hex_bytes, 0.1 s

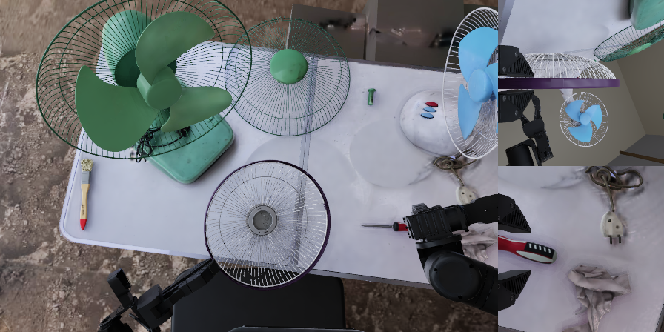R 413 925 61, 30 95 7, 23 0 -97, 50. L -83 892 -27, 82 4 57, 23 -93 -27, 16. Camera 993, 0 98 22, 100 0 0

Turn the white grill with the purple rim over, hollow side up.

8008008008008008008987FB7E88027FC7F97B7FFF
